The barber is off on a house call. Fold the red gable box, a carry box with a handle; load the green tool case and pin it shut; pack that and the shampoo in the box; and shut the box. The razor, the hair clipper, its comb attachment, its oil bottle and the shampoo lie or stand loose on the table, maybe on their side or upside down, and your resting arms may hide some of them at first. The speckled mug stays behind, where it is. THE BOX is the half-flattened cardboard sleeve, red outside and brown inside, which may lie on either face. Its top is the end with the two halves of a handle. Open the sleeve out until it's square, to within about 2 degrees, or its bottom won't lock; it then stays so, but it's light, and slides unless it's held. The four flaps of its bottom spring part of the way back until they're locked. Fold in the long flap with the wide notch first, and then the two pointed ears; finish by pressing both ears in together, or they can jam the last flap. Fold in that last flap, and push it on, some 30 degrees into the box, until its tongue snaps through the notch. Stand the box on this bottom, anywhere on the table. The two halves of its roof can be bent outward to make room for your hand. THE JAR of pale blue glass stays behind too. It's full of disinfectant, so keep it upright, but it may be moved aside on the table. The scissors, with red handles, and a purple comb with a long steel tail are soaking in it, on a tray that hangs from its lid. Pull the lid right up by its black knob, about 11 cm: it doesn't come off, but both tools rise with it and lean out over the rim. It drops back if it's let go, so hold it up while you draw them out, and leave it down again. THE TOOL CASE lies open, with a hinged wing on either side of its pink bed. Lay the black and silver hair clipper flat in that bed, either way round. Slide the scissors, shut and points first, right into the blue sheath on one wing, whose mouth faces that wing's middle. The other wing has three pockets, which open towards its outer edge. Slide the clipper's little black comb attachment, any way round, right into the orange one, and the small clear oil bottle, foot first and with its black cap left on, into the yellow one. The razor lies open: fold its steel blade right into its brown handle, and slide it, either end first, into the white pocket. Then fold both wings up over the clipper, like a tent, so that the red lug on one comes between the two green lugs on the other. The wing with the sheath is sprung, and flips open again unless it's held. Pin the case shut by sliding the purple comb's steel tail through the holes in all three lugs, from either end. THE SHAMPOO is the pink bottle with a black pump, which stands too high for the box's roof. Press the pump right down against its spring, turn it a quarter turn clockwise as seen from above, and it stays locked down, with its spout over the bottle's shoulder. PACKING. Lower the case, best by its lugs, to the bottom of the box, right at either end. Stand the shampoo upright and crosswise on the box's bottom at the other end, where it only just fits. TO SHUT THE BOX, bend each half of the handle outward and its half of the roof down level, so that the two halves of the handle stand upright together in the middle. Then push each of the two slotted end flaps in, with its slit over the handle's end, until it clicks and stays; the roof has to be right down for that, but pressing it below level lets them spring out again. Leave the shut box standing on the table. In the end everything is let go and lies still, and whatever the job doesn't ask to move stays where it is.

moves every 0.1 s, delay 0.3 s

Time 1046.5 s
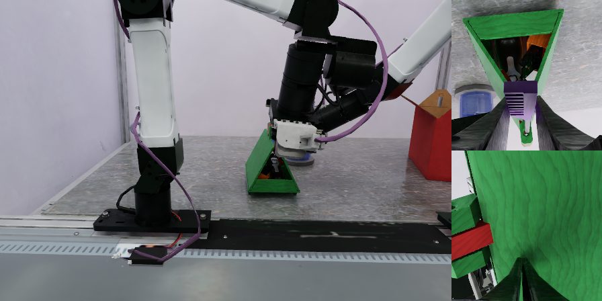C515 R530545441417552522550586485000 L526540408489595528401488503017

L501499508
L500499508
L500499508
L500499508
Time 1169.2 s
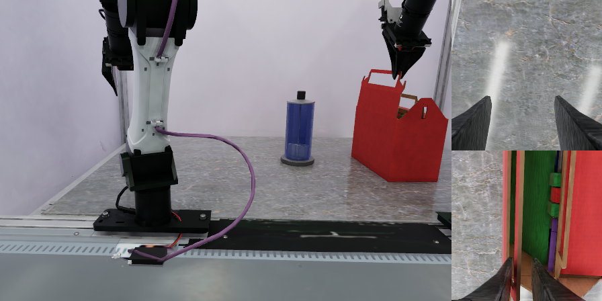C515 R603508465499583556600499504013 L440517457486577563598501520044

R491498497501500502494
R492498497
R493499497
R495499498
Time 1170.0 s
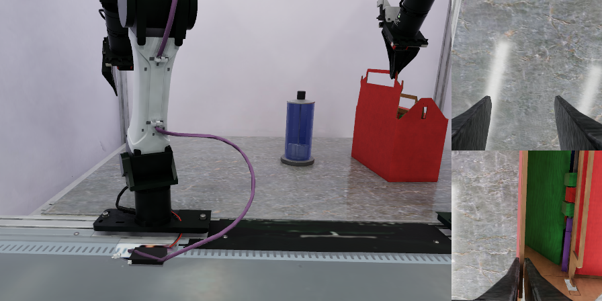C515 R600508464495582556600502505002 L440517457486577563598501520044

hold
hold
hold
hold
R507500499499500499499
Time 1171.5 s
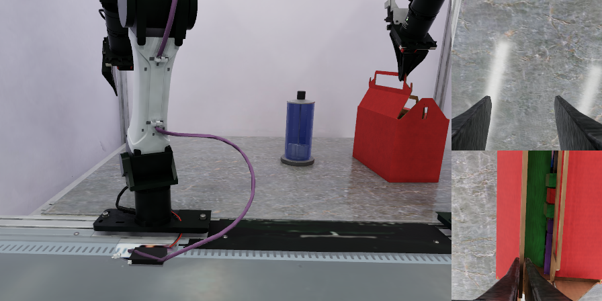C515 R607510464499581558600498503002 L440517457486577563598501520044

R512523503498499494499
R509520502498498495499
R506517502497498496499
R505515502497498497499
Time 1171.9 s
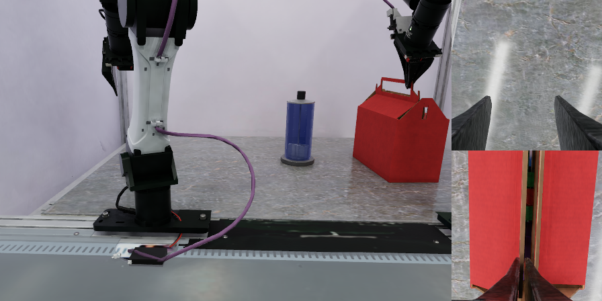C515 R611515464505581559600491503002 L440517457486577563598501520044

R504514502497499498499
R504516502497498497499
R503516502497498497499
R503516502498498497499
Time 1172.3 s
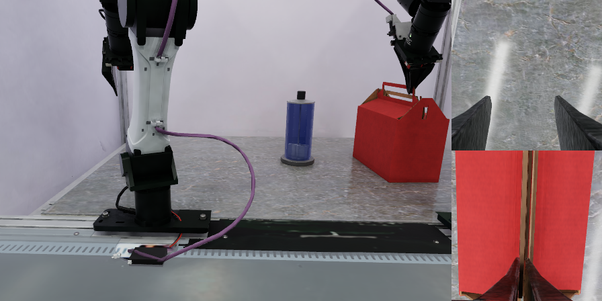C515 R612517464507581559599489503002 L440517457486577563598501520044

R502514502497498498499
R503511502498499498499
R503508502497499498499
R502508502497499498499
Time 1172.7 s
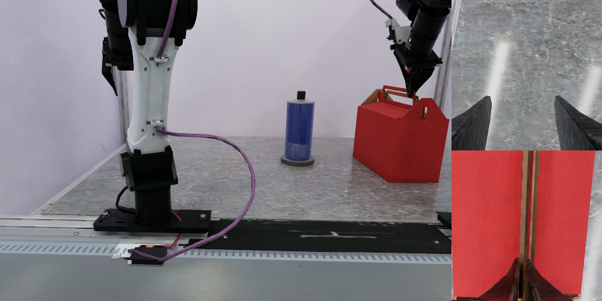C515 R613520464508581559599488503002 L440517457486577563598501520044

R503508502497499498499
R503508502497499498499
R502508502498499498499
R502508502498499498499
R501508502498498498499
R501506502
R500503501
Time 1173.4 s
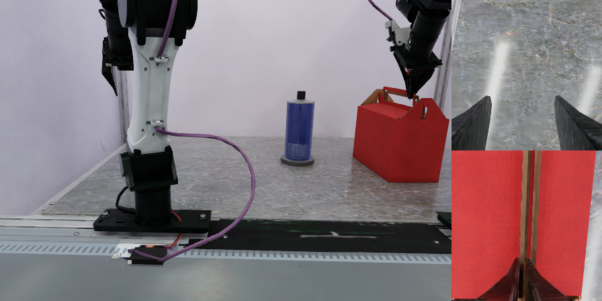C515 R613520464509581558599487503002 L440517457486577563598501520044

hold
R500498501
R500498501
R500498501
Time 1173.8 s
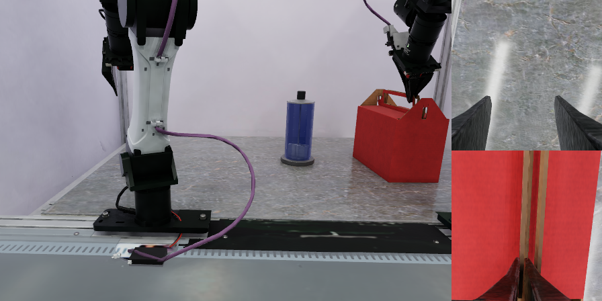C515 R613522464509582557599487503002 L440517457486577563598501520044

R500498501
R500498501
R500498501
hold
hold
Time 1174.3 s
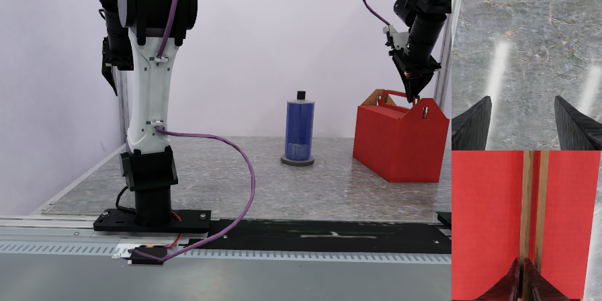C515 R613522464509582557599486504002 L440517457486577563598501520044

hold
hold
hold
hold
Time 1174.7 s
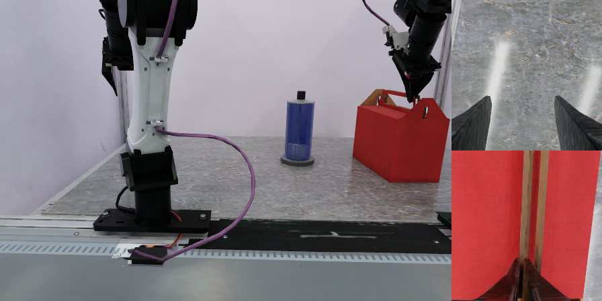C515 R613522464509582557599486505002 L440517457486577563598501520044

hold
hold
hold
R499499501500501501514
R500499501500501501507
R500499501500501501506
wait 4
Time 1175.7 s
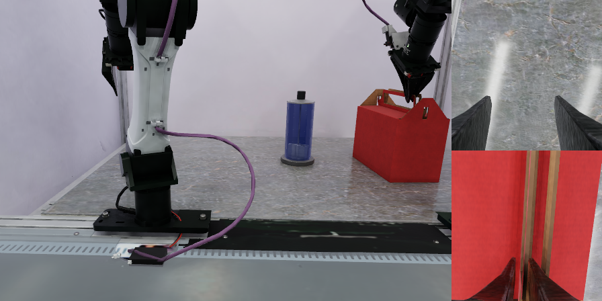C515 R613522464508582557599486506008 L440517457486577563598501520044

R500493500
R499487500
R498481499
R498478499
R501485497499501504523
R503493497497501507523
R505500497496501510516
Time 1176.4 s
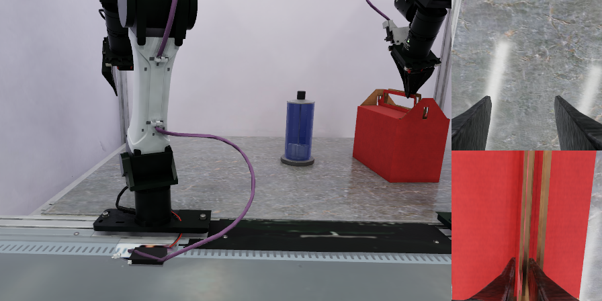C515 R613518465508581558599487505008 L440517457486577563598501520044

R505500499497500512500
R500498499498499509500
R496498499499498506500
R493503499499497503500
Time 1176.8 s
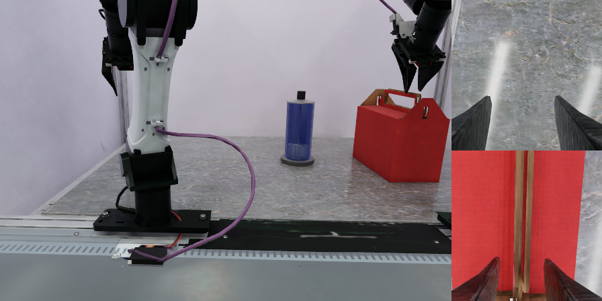C515 R615516465504582557600494502031 L440517457486577563598501520044

R494509499499497502500
R496514499
R497518499
R498517499
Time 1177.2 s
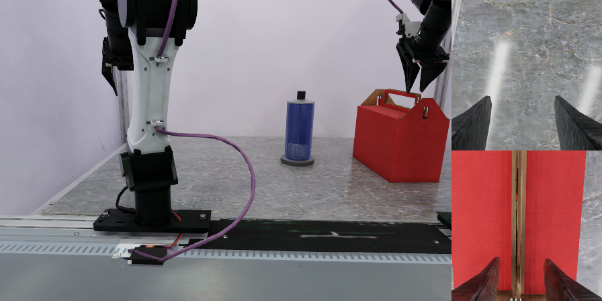C515 R615516466500582557600498502031 L440517457486577563598501520044

R498510500
R498507501
R498508500
R499511499
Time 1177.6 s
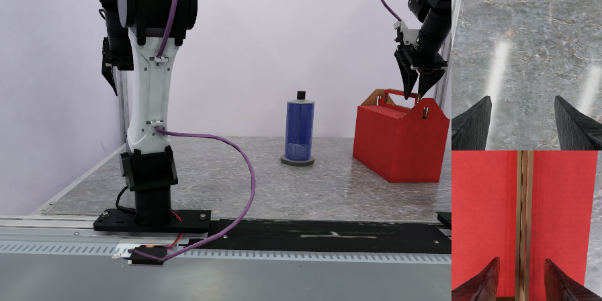C515 R615521465499583555600499503031 L440517457486577563598501520044

R499512498
R499507498
R499503499
hold
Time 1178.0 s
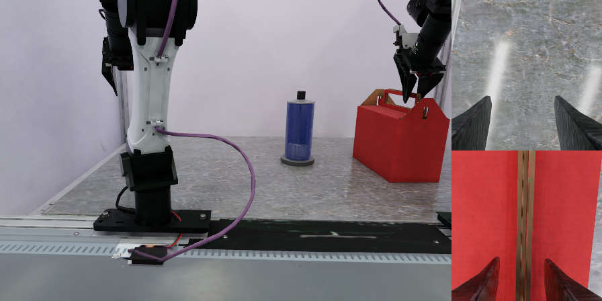C515 R615524466499583555600499503031 L440517457486577563598501520044

R499500498
R499500498
R499501497
R499500497
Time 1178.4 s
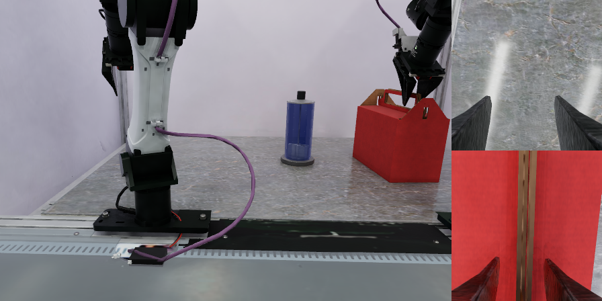C515 R615524466499583555600499503031 L440517457486577563598501520044

R499499498
hold
hold
hold
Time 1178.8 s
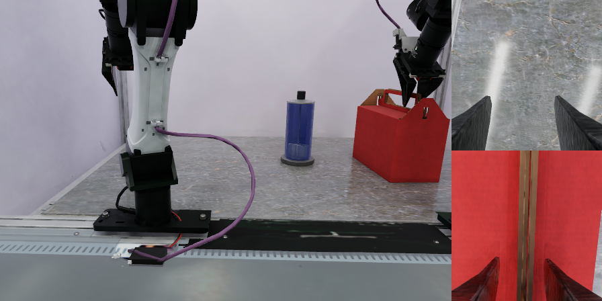C515 R614525465499583556600499503031 L440517457486577563598501520044

hold
R499501500500500500470
R500501500500500500470
R500501500500500500482
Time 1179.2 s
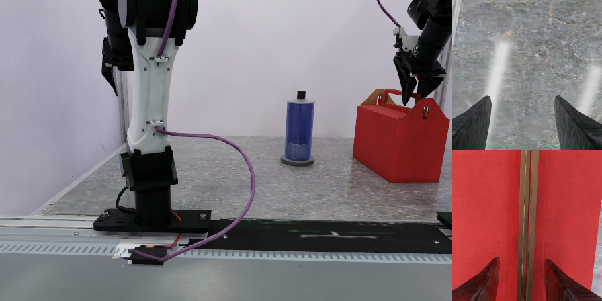C515 R614524465499583556600499503031 L440517457486577563598501520044

hold
hold
hold
hold
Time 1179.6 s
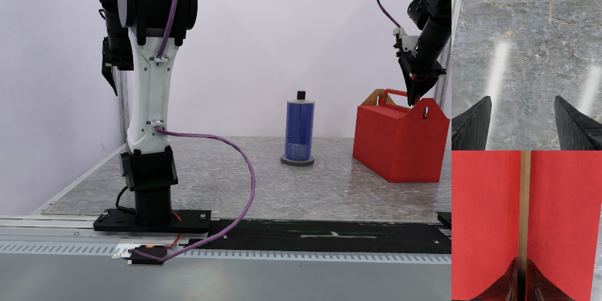C515 R614524465499583556600499504005 L440517457486577563598501520044

hold
hold
hold
R500500500500500500519
R500500500500500500519
R500500500500500500516
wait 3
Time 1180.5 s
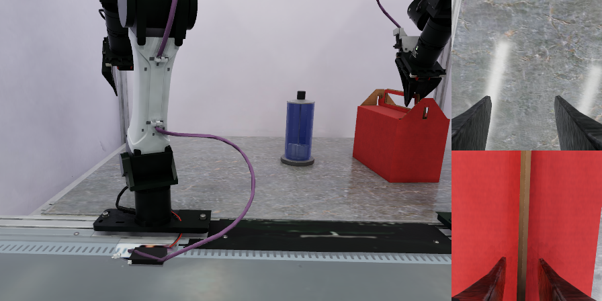C515 R614525465499583556600499504022 L440517457486577563598501520044

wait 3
R500494500
R500489500
R500484500
R500479500
R500472490502500500500
R501469479504500500500
R503474464510500501500
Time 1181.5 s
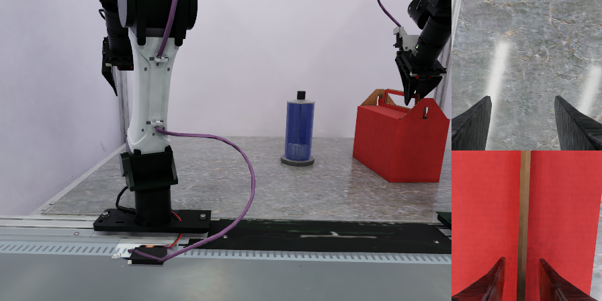C515 R614522466499582557600499504022 L440517457486577563598501520044

R504476455517500501500
R502488464514500501500
R501494469515500501500
R500497479515500501500
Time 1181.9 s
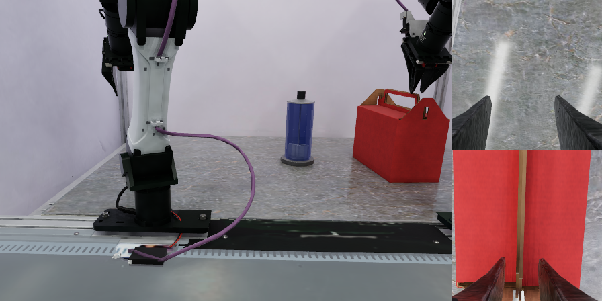C515 R615514457498576565600500503022 L440517457486577563598501520044

R500504482512501500500
R501507487510501500500
R501508498509501500500
R501516503505502500500
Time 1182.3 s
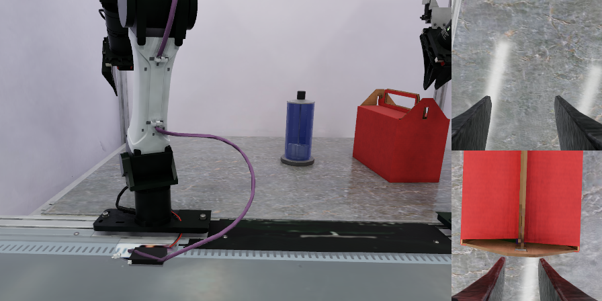C515 R615513447497567575600500505022 L440517457486577563598501520044

R501518505503502500500
R500511506503502500500
R500507506504501500500
R500505506503501500500
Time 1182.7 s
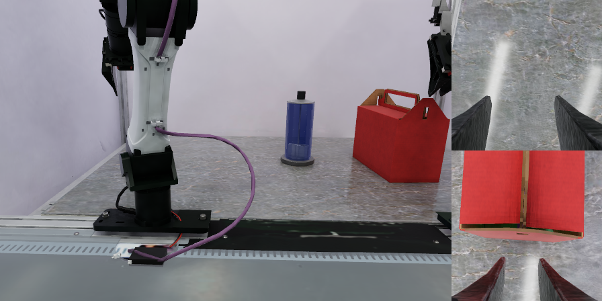C515 R615517443496560580600500505022 L440517457486577563598501520044

R500504505
R500506505
R500507505
R500508504
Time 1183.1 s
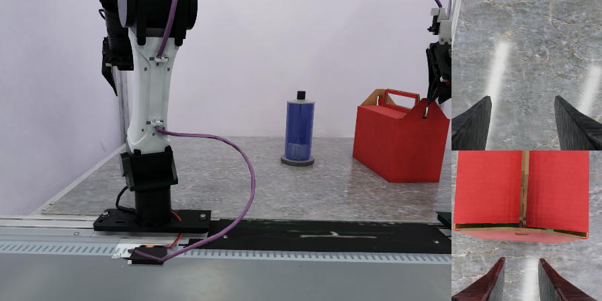C515 R615520443497559581600500505022 L440517457486577563598501520044

R500505504
R500501504
R500500505
R500500504
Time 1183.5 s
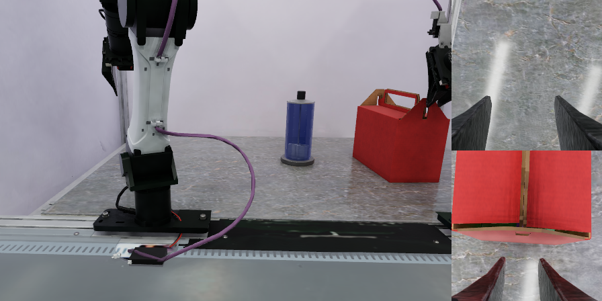C515 R615522444496558581600500505022 L440517457486577563598501520044

R500501504
R500501503
R500502502
R500502501
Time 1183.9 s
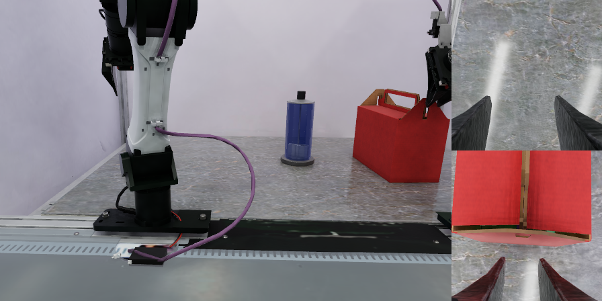C515 R615521444497557582600499504022 L440517457486577563598501520044

hold
hold
hold
hold
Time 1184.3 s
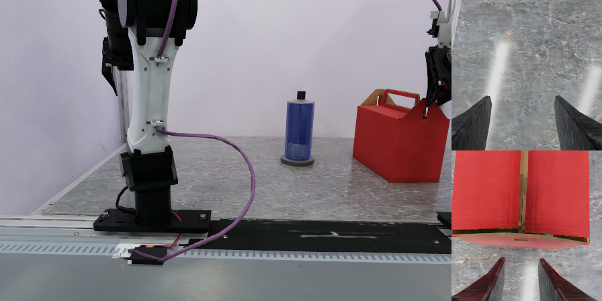C515 R615521445497557582600499504022 L440517457486577563598501520044

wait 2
R499500502
R499501505500501501500
R498501508
R498500509
R498499510
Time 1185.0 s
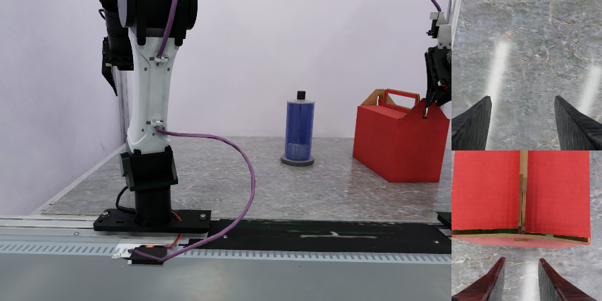C515 R615522445497558582600499504022 L440517457486577563598501520044

R499497511
R500496512
R500496513
R500494510
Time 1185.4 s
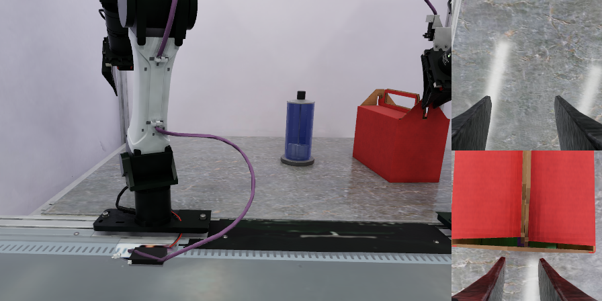C515 R615523447497559581600500503022 L440517457486577563598501520044

R501493510503501500500
R501493511504501500500
R501493510503501500500
R501494511503501500500
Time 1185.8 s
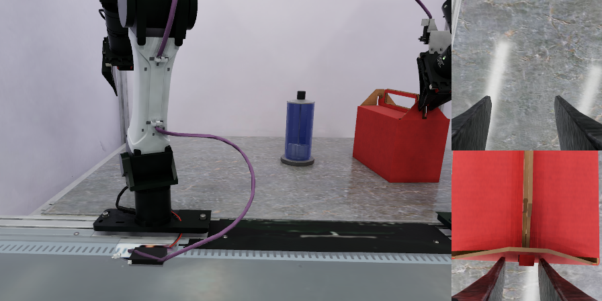C515 R614525450498560580600500503022 L440517457486577563598501520044

R501494511503500500500
R501494510504500500500
R501493507504500500500
R501493505503500500500
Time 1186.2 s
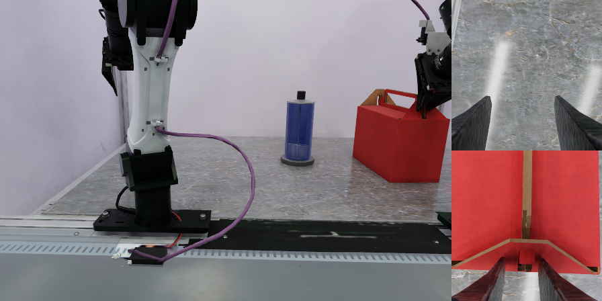C515 R614525452498560580600500503022 L440517457486577563598501520044

R501494504
R501494504
R502494504
R502494504
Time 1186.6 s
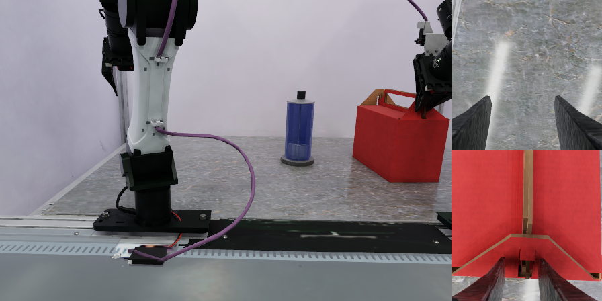C515 R614525453498560580600500503022 L440517457486577563598501520044

R501494504
R500494504
R500494504
R500494503
R500494503
R500495502
R500497501
R500497501
R500497500
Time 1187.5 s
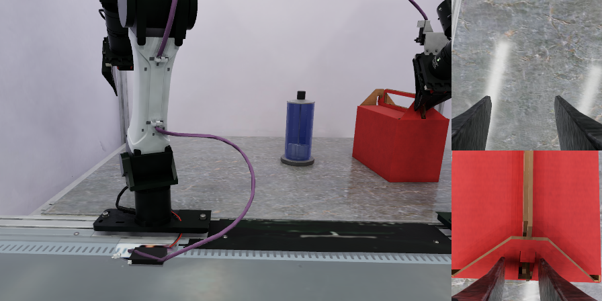C515 R614525454498559581600500503022 L440517457486577563598501520044

R500498500
R501500499
R501502497
R501503497
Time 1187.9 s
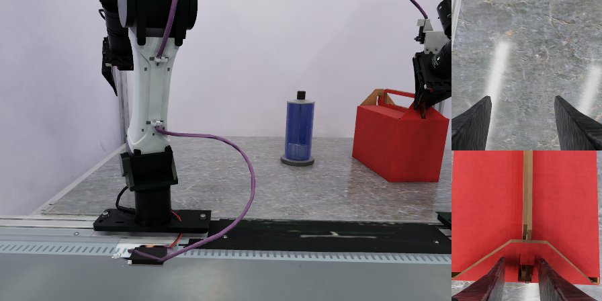C515 R614523454498557582600499503022 L440517457486577563598501520044

R500503497
R500503497
R500503497
R500503497
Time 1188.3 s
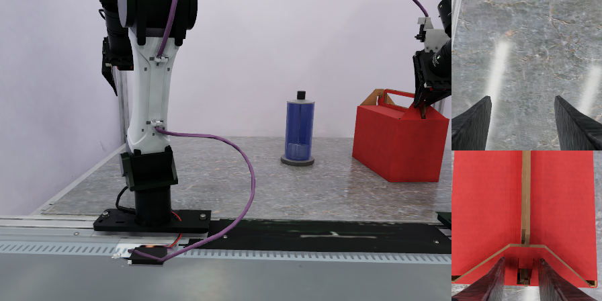C515 R614523455498557582600499503022 L440517457486577563598501520044

R500503497
R500503497
R500503498
R500502498
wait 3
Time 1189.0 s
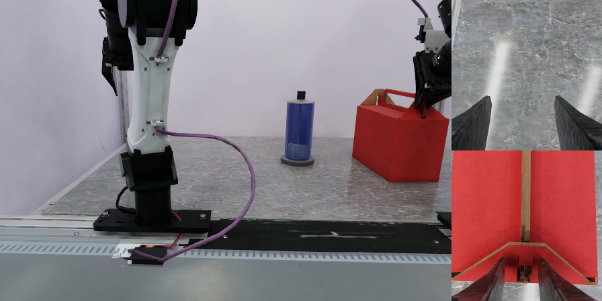C515 R615524454498558581600499503022 L440517457486577563598501520044

hold
R500499496
R501497493
R502496490500499500500
R502495488
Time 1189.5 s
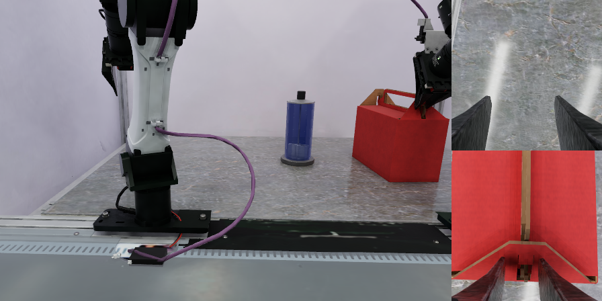C515 R615524454498559581600499503022 L440517457486577563598501520044

R501480493
R501465499
R499461516
R498469529
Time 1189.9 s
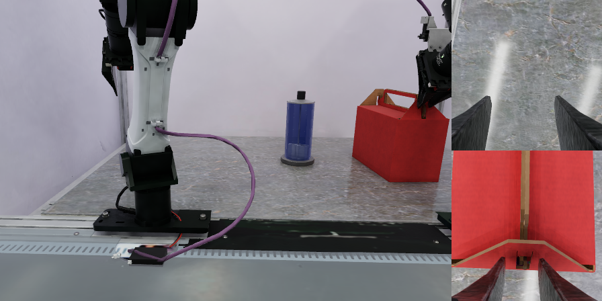C515 R615523451498559581600499503022 L440517457486577563598501520044

R498490527497499500500
R498502531495499500488
R498499536497500500488
R498491534501500500491
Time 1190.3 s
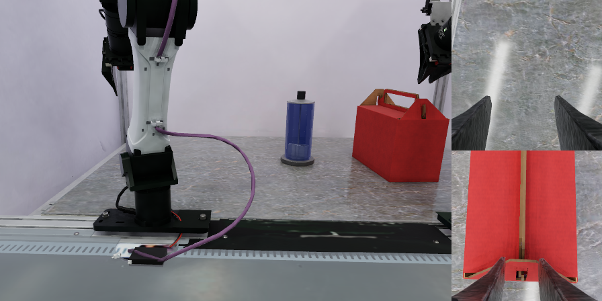C515 R615509456497556583600500503022 L440517457486577563598501520044

R497490540501500500500
R497493543
R497492539
R497494542501500500500
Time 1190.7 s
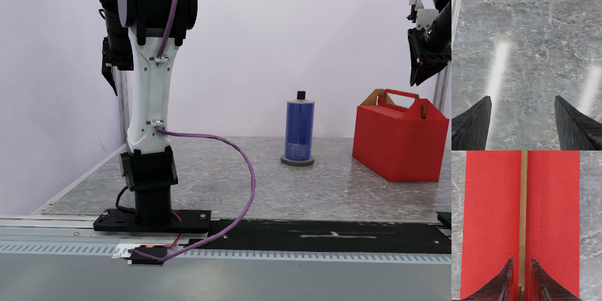C515 R614511466498562578600499504010 L440517457486577563598501520044

R498494543
R498492540
R498496541500500500500
R498497542
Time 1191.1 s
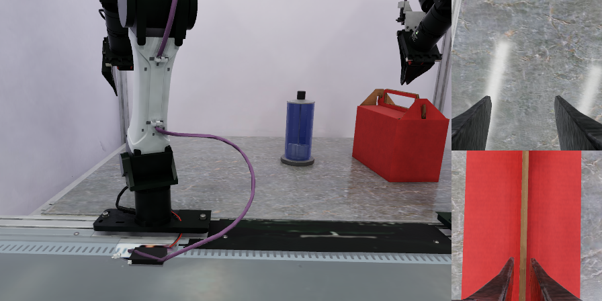C515 R613511477498564577600499503010 L440517457486577563598501520044

R498494538
R499499538499499500500
R498501538
R499499535498500500500
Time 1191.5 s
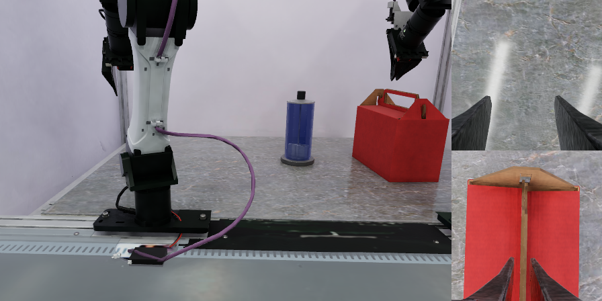C515 R612509492498564577600499503010 L440517457486577563598501520044

R498502537
R499504534
R499503532
R500513523496500500500
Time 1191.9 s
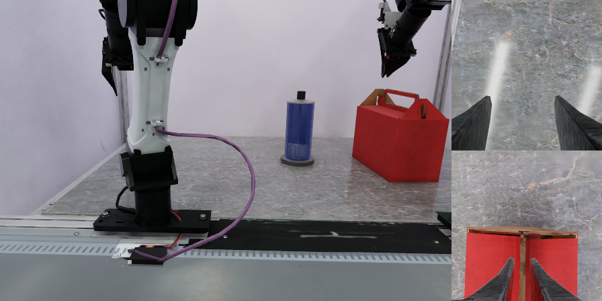C515 R612509503498564576600499504010 L440517457486577563598501520044

R501521513493500499500
R501523508492500499500
R501522507493500499500
R502518506494500500500
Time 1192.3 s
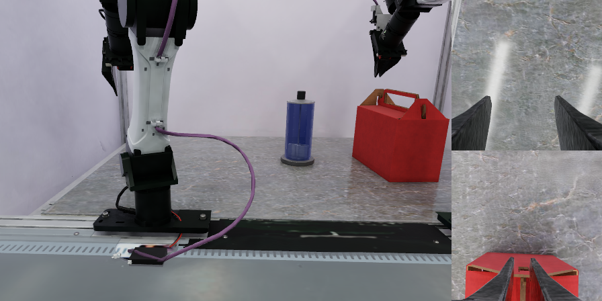C515 R611510512498566575600499504010 L440517457486577563598501520044

R502515503495500500500
R502512502496500500500
R502511500496500500500
R501511500496500500500
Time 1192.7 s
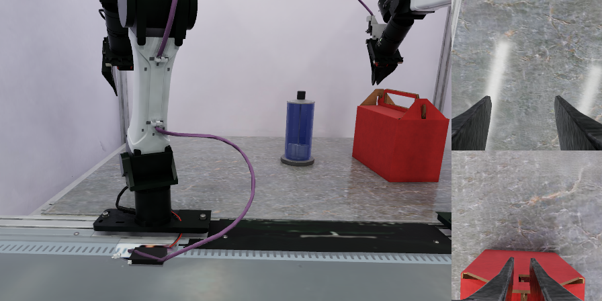C515 R611516514498570571600499504010 L440517457486577563598501520044

R501513501496500500500
R502512501496500500500
R502510501497500500500
R502507501
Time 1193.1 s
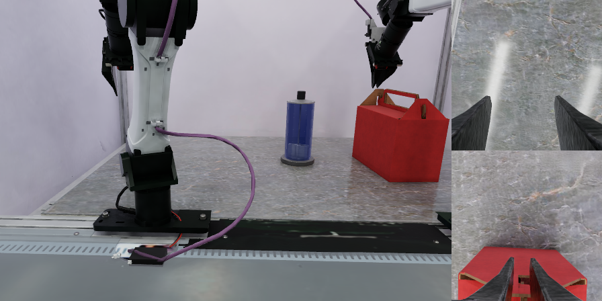C515 R611517514498572569600499504010 L440517457486577563598501520044

R501504501
R501504501
R502504501
R501504501
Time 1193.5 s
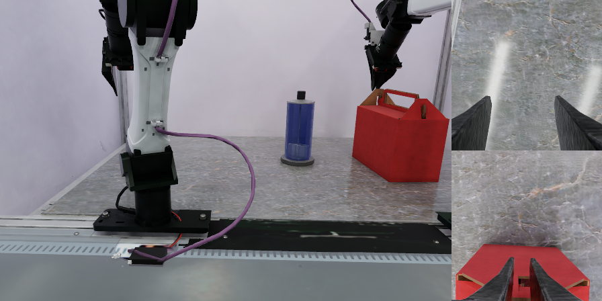C515 R611519514498574568600499504010 L440517457486577563598501520044

R501503501
hold
hold
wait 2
R500499497
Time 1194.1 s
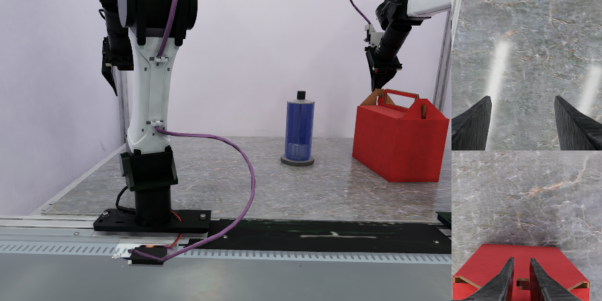C515 R612520514498574567600500504010 L440517457486577563598501520044

R500500494
R501500492
R501500489
R501499486499500500500
R501495485499500500500
R501490484500500500500
R501490481499500500500
R502492478498500500500
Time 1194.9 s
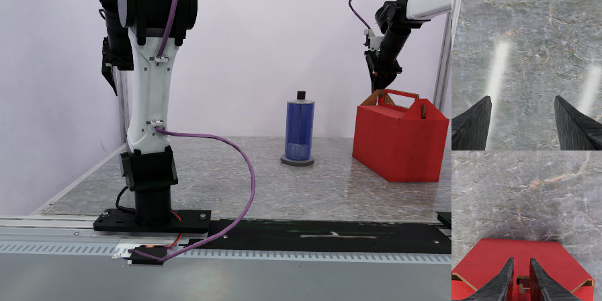C515 R612523513498576565600499504010 L440517457486577563598501520044

R502495477497500499500
R501498478496500499500
R501499478496500499500
R501499480496500500500
